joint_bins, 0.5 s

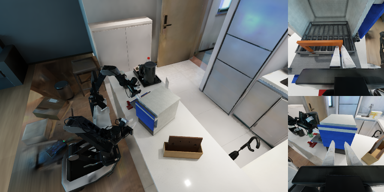R joints -30 55 -8 -42 60 -6, 223 -295 269, 86 51 -9, 51 -86 1, 30. L joints -32 121 -62 -32 -38 21, 385 1 147, 28 -89 -37, -95 -31 0, 10. Camera 87 -825 1055, 27 66 -70, 93 -38 0

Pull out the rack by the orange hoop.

128 128 128 128 128 128 75 151 107 166 121 108 143 0
